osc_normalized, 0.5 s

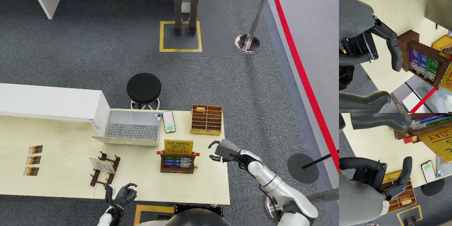R 431 -144 340, -11 82 -56, 98 1 -18, 41, tips 71 87 125, 68 127 145, 46 91 76, 21 106 83, 1 113 79. L 255 226 206, 30 -91 30, -83 -9 55, 30, tips 59 -107 102, 57 -137 124, 32 -104 59, 13 -114 66, -8 -116 61. Camera 71 36 1385, 47 3 -88, 6 -100 0

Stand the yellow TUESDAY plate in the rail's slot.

[-0.051, -0.076, 0.018, 0.000, 0.000, 0.000, 0.08, 0.000, 0.000, 0.000, 0.000, 0.000, 0.000, 0.000, 0.000, 0.000, 0.000, 0.000, 0.000, 0.000, 0.000, 0.000, 0.000, 0.000, 0.000, 0.000, 0.000, 0.000, 0.34, 0.000, 0.000, 0.000, 0.000, 0.000, 0.000, 0.000, 0.000, 0.000, 0.000, 0.000, 0.000, 0.000, 0.000, 0.000]
